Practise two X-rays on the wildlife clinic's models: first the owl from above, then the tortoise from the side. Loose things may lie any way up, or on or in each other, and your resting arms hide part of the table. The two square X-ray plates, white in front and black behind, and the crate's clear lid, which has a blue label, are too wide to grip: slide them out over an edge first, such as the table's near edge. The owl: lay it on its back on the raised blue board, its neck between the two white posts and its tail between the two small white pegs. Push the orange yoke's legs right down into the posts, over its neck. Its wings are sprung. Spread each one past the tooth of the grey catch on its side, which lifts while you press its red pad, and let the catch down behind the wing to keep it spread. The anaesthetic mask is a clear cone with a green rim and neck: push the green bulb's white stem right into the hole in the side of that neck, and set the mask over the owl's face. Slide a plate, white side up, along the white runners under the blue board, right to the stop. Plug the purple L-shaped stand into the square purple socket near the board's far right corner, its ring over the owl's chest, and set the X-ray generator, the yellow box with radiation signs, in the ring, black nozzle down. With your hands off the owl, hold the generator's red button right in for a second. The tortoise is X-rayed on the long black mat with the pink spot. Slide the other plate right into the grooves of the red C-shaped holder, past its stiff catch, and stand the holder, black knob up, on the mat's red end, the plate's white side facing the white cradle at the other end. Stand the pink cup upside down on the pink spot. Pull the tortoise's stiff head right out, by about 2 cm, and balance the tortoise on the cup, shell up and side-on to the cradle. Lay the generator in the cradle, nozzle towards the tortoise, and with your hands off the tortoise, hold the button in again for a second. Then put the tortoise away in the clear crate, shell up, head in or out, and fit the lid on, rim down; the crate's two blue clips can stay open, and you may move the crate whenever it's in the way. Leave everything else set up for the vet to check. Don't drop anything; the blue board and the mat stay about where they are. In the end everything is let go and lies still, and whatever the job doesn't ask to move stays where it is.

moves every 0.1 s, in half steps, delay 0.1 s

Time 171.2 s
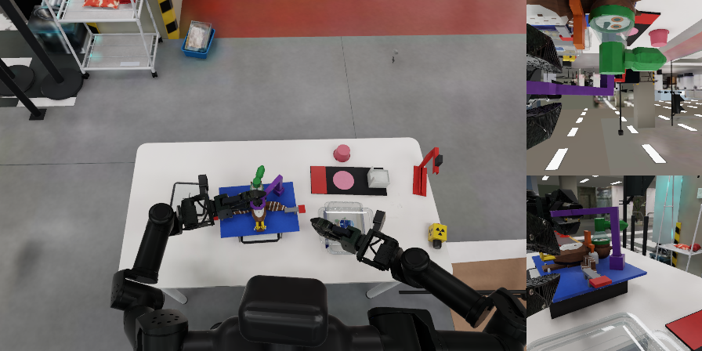C563 R543782354421534551529594483023e639718261 L507767372597500525500400500037e421749287

hold
hold
hold
hold
R528500503499500492540 L473500494
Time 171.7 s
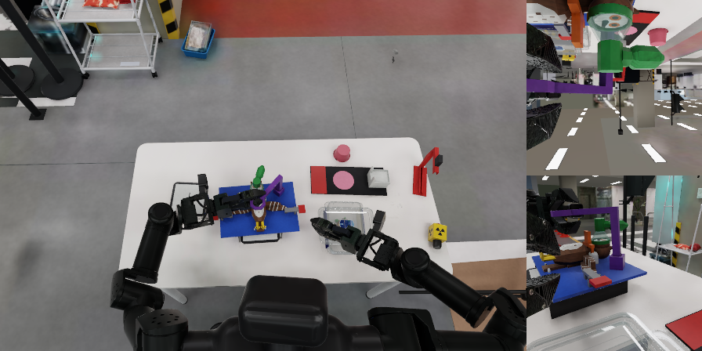C563 R543782354421534551529594483023e639718261 L507767372597499525500400499038e421749287

R559500509497500484540 L449500487
R577498513496500478540 L434502486
R549500508499500486521 L463504489
R549502506499498486510 L463504489
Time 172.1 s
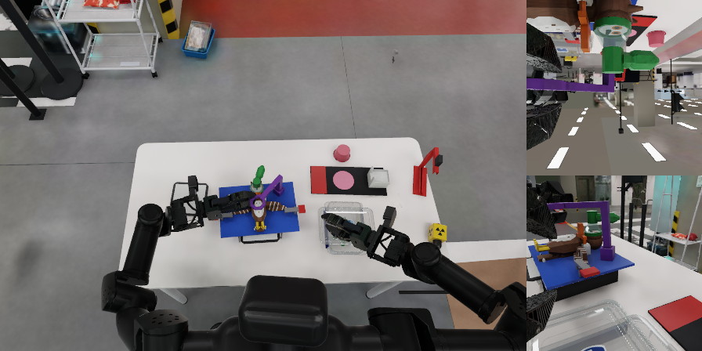C563 R553782355424542550537591481065e642709262 L498767370597499525500400499038e416747286

R561502507495498484500 L450502484
R582498517496500478500 L434504486
R551498511499500486500 L461504491e469480491
R549500508497498486500 L470504505501498512540e472474499
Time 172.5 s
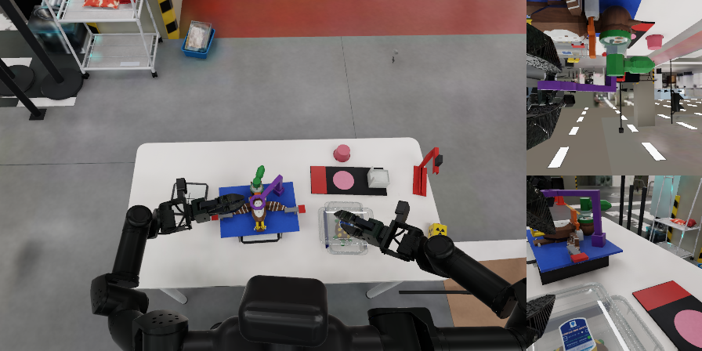C563 R564782357429550549546586479071e643700264 L489767368597499525499400499038e411744284

R561500507495498484500 L471506515502500522540
R580494519498500480500 L460498524502500524534
R549496512499500486500 L477496514501500514516
R549498510499500486500 L480496518503498516505
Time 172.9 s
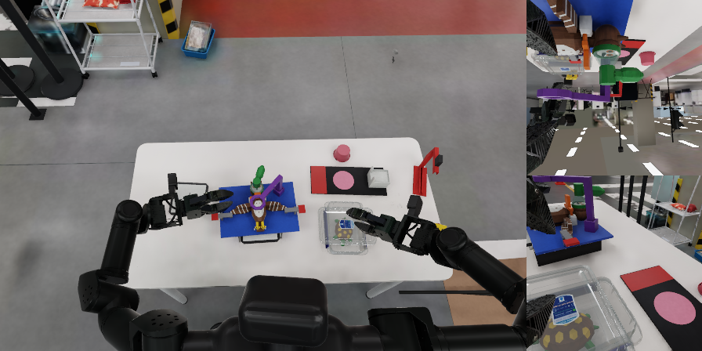C563 R576782358434559546555580477071e644694265 L482767370596511526512401498077e407738285

R561500509497498484500 L476502522502500522500
R580498515496500480500 L468496529504500526500e480458520
R551496513499500488500 L482494518501500516500e483468512
R551500507499500486500 L481500516501500516500
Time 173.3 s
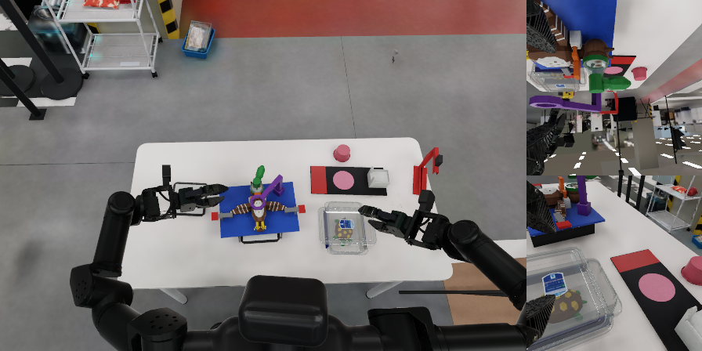C563 R587782360440566544563574476071e644690266 L477767375593524527526404497080e404733288

R563504504496500482500 L478506520502500522500
R579504507496500478500 L468498529502498526500
R549500508499500486500 L482494518501500516500
R547502506497500486500 L484498518503500516500
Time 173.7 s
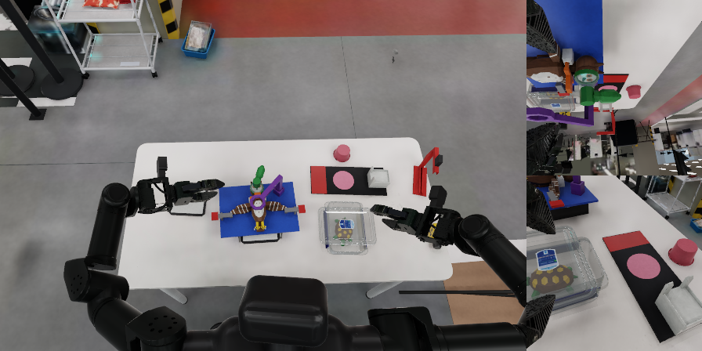C563 R598783360447574543571566474071e644688266 L472768379588538528540408496080e403728291

R562510498494498482500 L476508520502500522500e491468515
R577510503496500480500 L470502527502498524500e492462519
R546506502499500488500 L480500518501498516500
R544510500499500488500 L482504518501500516500
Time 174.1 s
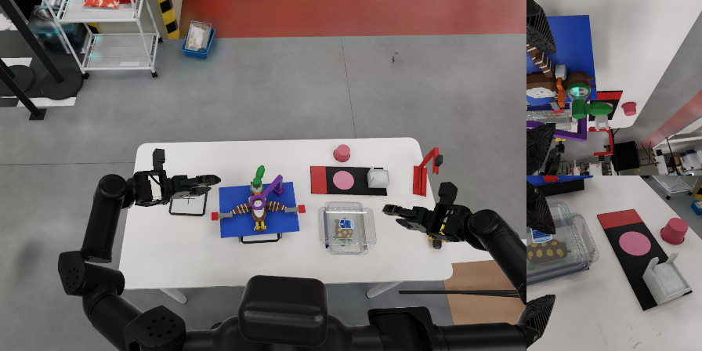C563 R610785360456580540578556473071e644689267 L468769383582549529552415495080e402723294

R560518493496498482500 L474514522502500522500
R574520493494500478500 L472508529504500526500
R542510496497500488500 L488504517501500516500
R540512498499500490500e500504502 L488508517501500514500
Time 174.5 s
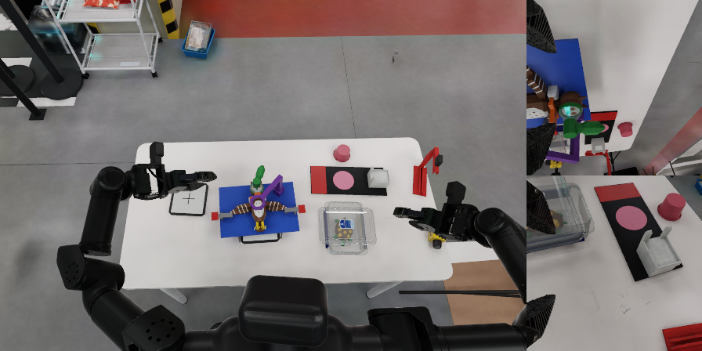C563 R621788359465586537584546472071e644690266 L462771387574560530565424495080e402720297

R557520491496498482500 L478522520502500520500e504476518
R571524488494500478500 L472522527502500526500e506472522
R539514492497500488500 L482514518502500518500
R540514494497500488500 L484520518501500516500
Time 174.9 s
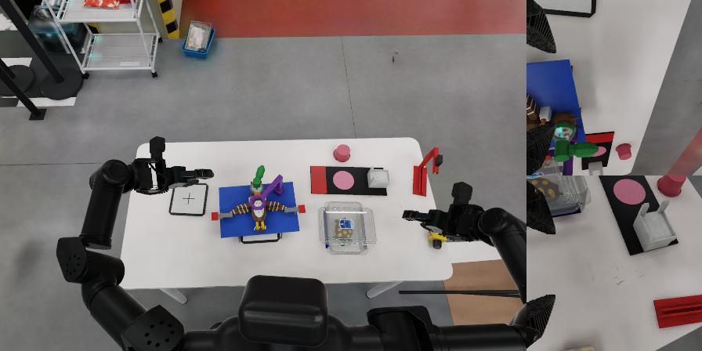C563 R632791357475590535589536472071e644693266 L457774391565570531575434494080e403716300

R557520491494500482500 L476536522502500522500
R569524488494500480500 L474540526502500524500
R540512496497500490500e496550498 L488522517501500514500
R533508507499500492500 L488528517501498514500
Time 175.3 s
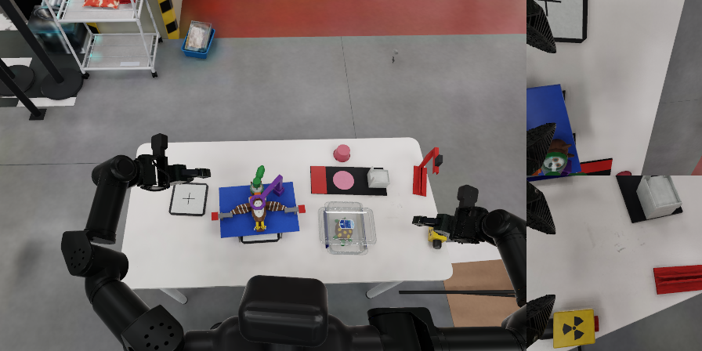C563 R643796354486594531593523472071e643698266 L452781395554578532583445494080e406715303

R556516495496498482500 L476544524502498522500
R566522492496500480500 L474556524500500526500
R538514495497500488500 L487532515501500514500
R537514493497500488500 L488530517501500514500
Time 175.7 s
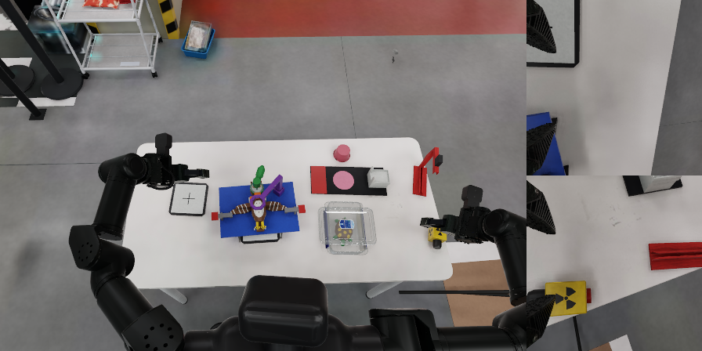C563 R654799353496596529595512472071e643703266 L447789400542584534590458494080e409715307

R557518491496500482500 L476544522502500522500e522496520
R569524488496500478500 L476554526500500526500
R538516495497500488500 L485534515501500516500
R508506499 L486534517501500516500
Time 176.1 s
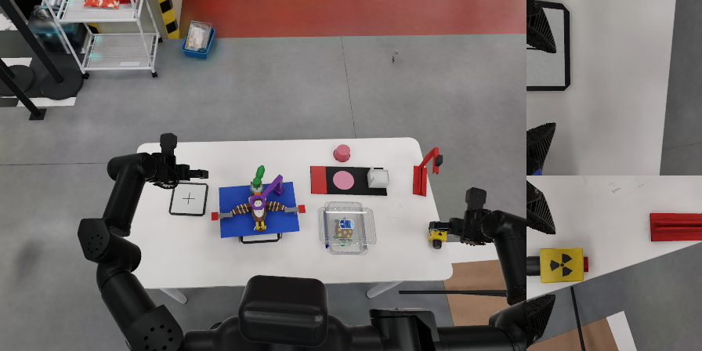C563 R664802352507596527596501472071e642705267 L442797404530589535595470494080e413715310

L474548522502500522500
L480552522500500524500
L489532513499500514500
L489524513501500512500
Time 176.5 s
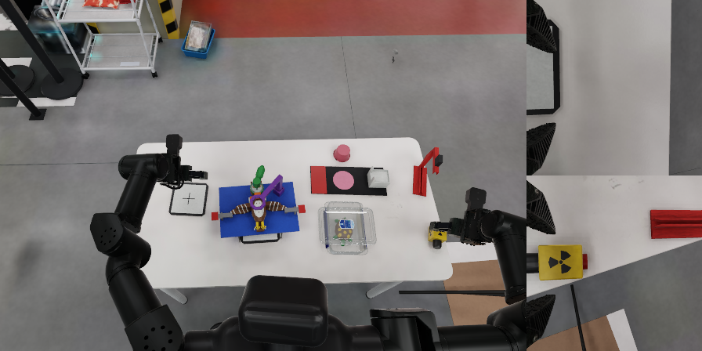C563 R665803352508596526596500472071e642706268 L437806408517592536599484494080e419716313

L483526516501500512500
L491526511501500512500
L493520511501500510500
L493518509501500508500
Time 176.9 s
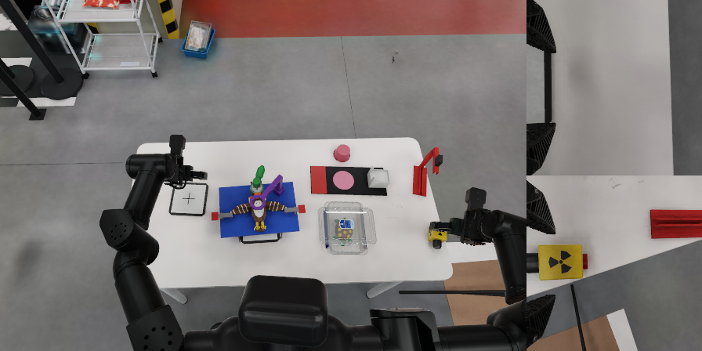C563 R665803352508596526596499472071e642706268 L434810411509593537600493494080e424716316

L496516504501500506500
L497512506501500506500
L495514507501500506500
L497514506501500506500
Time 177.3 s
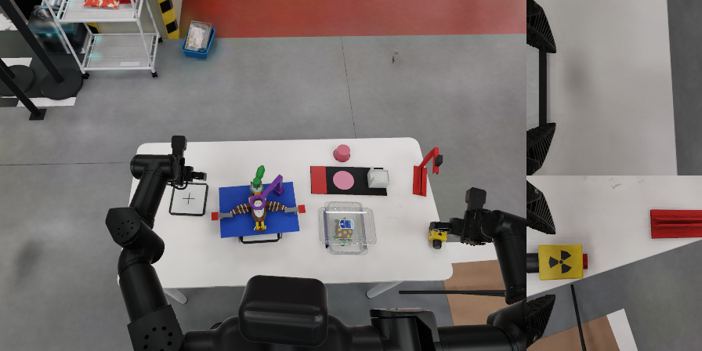C563 R665803352508596526596499472071e642706268 L432813412504593537600497495080e427717317

L496510504
L500506502
hold
L504500502
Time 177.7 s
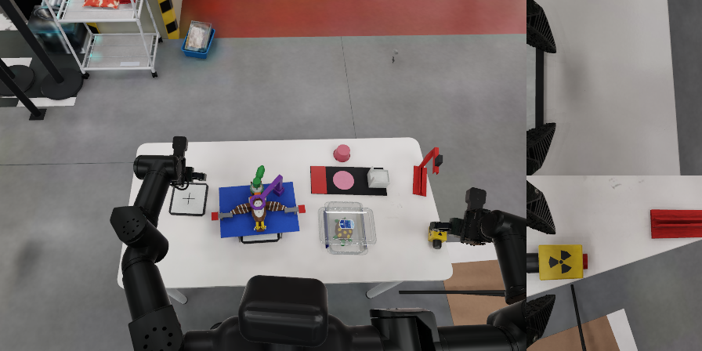C563 R665803352508596526596499472071e642706268 L432815412502593537600499495080e430717318

L504500502
L504500502
L504500502
hold
hold
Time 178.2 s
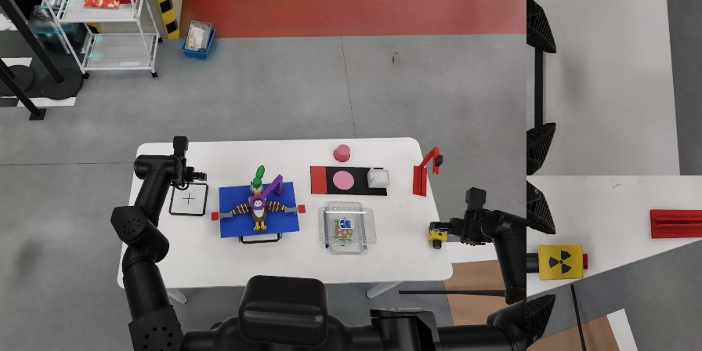C563 R665803352508596526596499472071e642706268 L432815413502593537600500495080e430717318

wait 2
R500520504500496502500
R501536510500494502500
R497532508
R495526511502496502500
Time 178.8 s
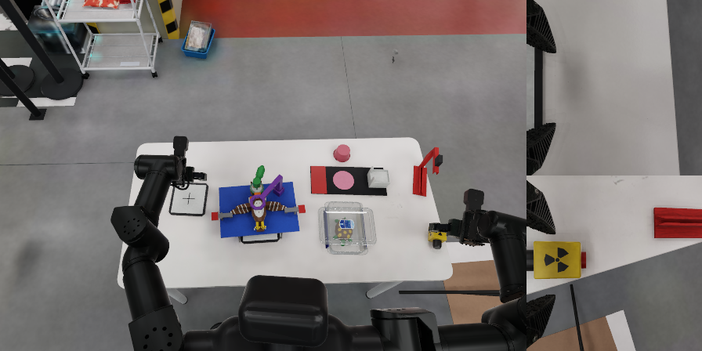C563 R666807352507596526597500474071e641709269 L432815413502593537600500495080e430717318

R501524508
R499524506
R499518506500498500500
R499512506
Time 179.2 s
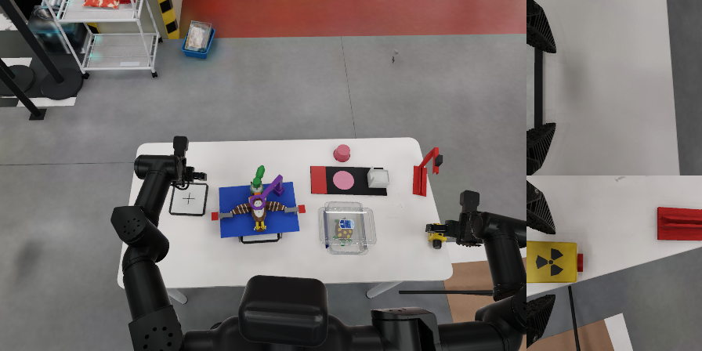C563 R665812353507596527597500476071e640713271 L432815413502593537600500495080e430717318

R499512506
R501514506
R501514506
R501512506
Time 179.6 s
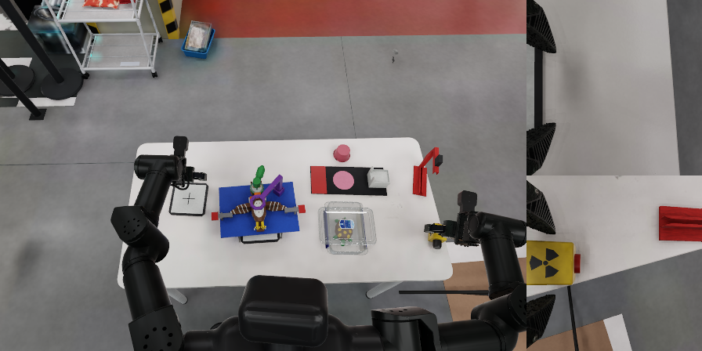C563 R665814354506596527597500477071e639714272 L432815413502593537600500495080e430717318

R500506504500500502460
R500502504500500502460
R502500502500500500460
R500500500500500500460
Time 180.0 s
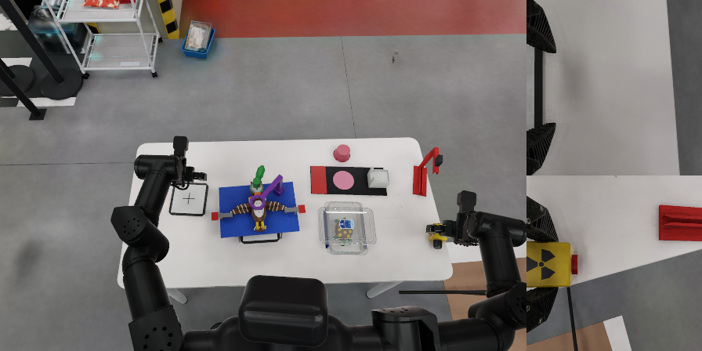C563 R665815355506596527597501477047e638716273 L432815413502593537600500495080e430717318

R500500500500500500460
R500500500502500500460
hold
hold
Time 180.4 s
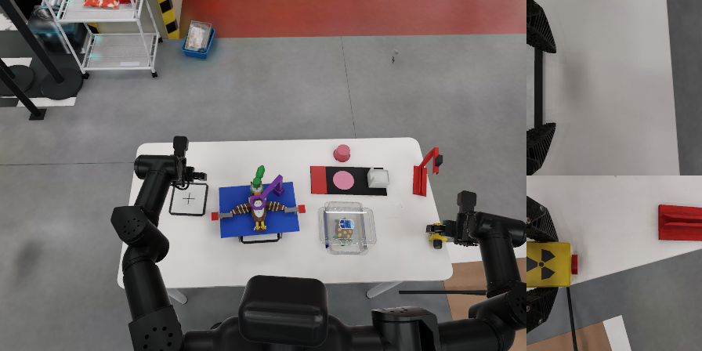C563 R666815355506596527597501477048e638715273 L432815413502593537600500495080e430717318

hold
hold
L500510500502500502500
L500522500506500501500
L500520496
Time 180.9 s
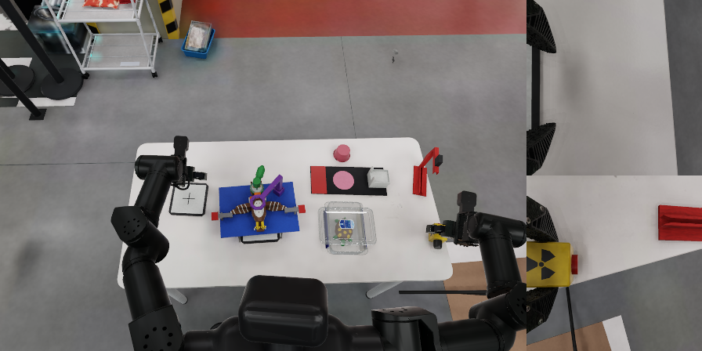C563 R666815355506596527597501477048e638715272 L432815414502592539600501495080e430718318

L495522492502500498500
L500516500504500500500
L497522494
L500514496
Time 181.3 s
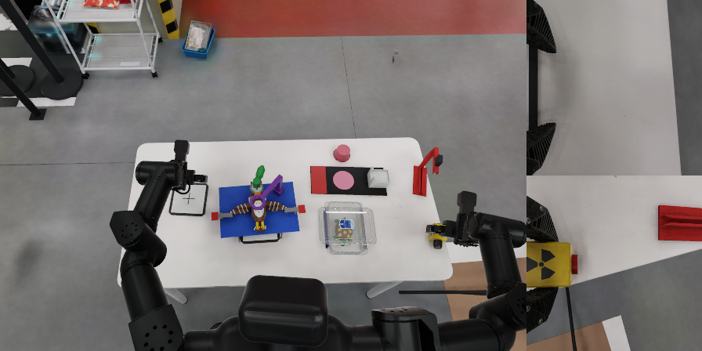C563 R666815355506596528597501477048e638715272 L432819413502591542600501494080e428721316

L500510498
L500508498e498506496
L500508498e495506494
L502510496
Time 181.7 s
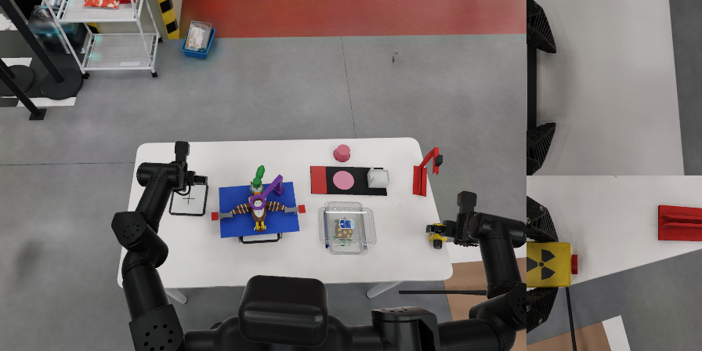C563 R666815355506596528597501477048e638715272 L432820414501591542600501494080e429722316

L502512496e496506496
L501514494
L499516492e496506496
L499516490e495506494
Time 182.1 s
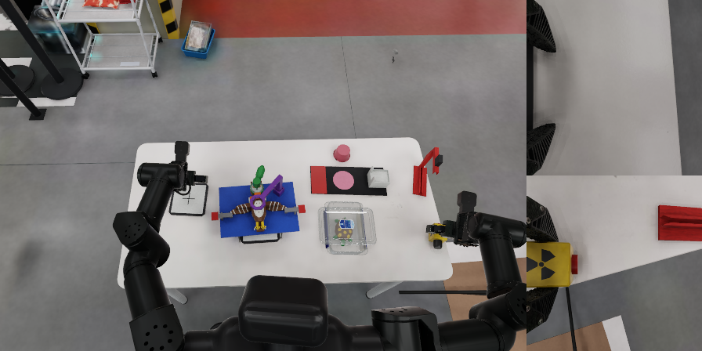C563 R666815355506596528597501477048e638715272 L432820414502590543600500495081e430722316

L499516488e493506495
L499516486
L499516486e491506493
L499516486
L499516486e491506493
L499516486e491506493
L499514486e491506493
